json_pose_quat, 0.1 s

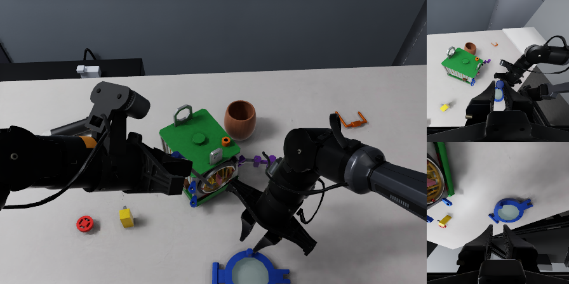R 227 -68 103, -18 34 -92, -69 -72 -12, 22. L 266 47 289, 35 -71 -61, -62 -66 42, 14. Camera -8 16 719, 59 -4 -81, -6 -100 0
{"right": {"position": [0.227, -0.068, 0.103], "rotation": [0.126, -0.914, 0.355, 0.149], "gripper": 0.022}, "left": {"position": [0.266, 0.047, 0.289], "rotation": [0.326, 0.863, -0.249, 0.294], "gripper": 0.014}}

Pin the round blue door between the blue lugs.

{"right": {"position": [0.230, -0.071, 0.089], "rotation": [0.098, -0.906, 0.382, 0.153]}, "left": {"rotation": [0.325, 0.864, -0.249, 0.294], "gripper": 0.000}}
